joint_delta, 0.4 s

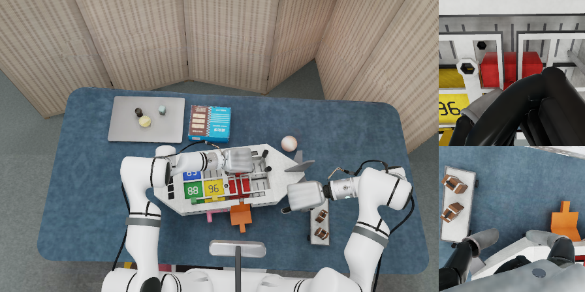R joints 71 -67 -45 -65 -123 98 11, 261 -199 199, -18 6 -98, -15 98 9, 34, tips 3 96 124, -7 127 147, -14 80 85, -30 80 74, -46 82 67. L joints -96 -85 30 -71 86 57 -9, 401 -14 150, -16 -4 -99, 15 -99 2, 17, tips 7 98 118, 27 115 142, 22 86 74, 40 82 70, 57 84 61. Camera -16 50 1337, 40 0 -92, 3 -100 1

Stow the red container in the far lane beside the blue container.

R500500500500500500500506t500500500i500500500 L507487509550518506460483t500500500i500500500r500500500l500500500
